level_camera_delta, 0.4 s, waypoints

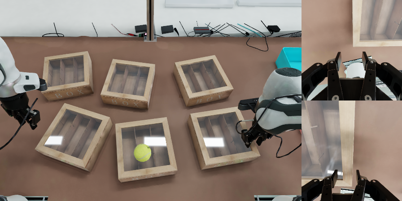R 428 789 261, 5 96 -29, 99 0 17, 48. L -461 683 300, -9 96 -27, 94 -1 -34, 49. Camera 881, 0 86 51, 100 0 0

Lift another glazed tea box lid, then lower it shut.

R500499501500500500453 L501499501499500500501
